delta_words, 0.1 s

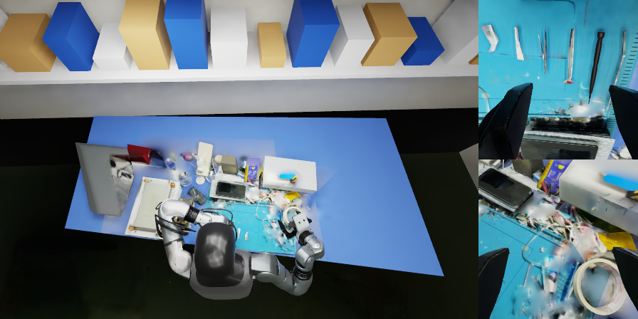R 227 953 161, -37 57 73, 90 5 42, 82. L -52 1033 127, 0 100 -1, -99 0 11, 59. Camera 1157, 2 91 41, 100 -2 0

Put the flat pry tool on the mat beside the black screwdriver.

R right 0 L right 2 up 2 away 2 tipaway 0 open 1
